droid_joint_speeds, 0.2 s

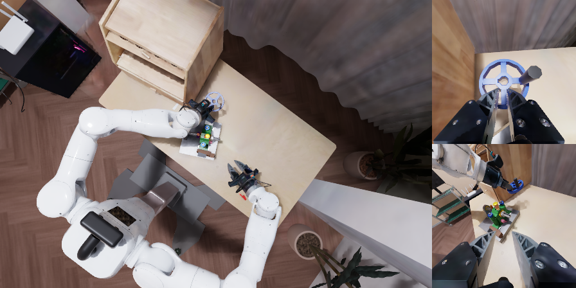R joints 35 -25 -67 -88 91 5 52, 439 -233 197, 22 79 -57, 82 -47 -33, 31. L joints 8 -70 12 -76 -124 16 49, 613 18 134, 65 -8 -75, -12 -99 1, 12. Camera 429 -148 1280, 4 3 -100, 58 -81 0

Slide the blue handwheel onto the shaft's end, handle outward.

[0.00, 0.00, 0.00, 0.00, 0.00, 0.00, 0.00, 0.65, -0.15, 0.22, 0.05, -0.40, 0.21, -0.01, -0.13, 1.00]
